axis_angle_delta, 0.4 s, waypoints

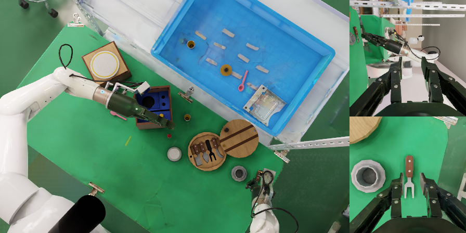R 516 -451 55, 39 4 -92, 30 -95 9, 30. L 453 -32 329, 23 -97 -1, 0 -1 100, 34. Camera 329 -141 1539, 13 10 -99, 60 -80 0

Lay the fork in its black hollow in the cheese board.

right position: 1.4 0.4 -3.8; rotation: 0.22 -0.06 -0.97 0.6; gripper: 3.1
left position: 0.0 0.0 0.0; gripper: 3.4
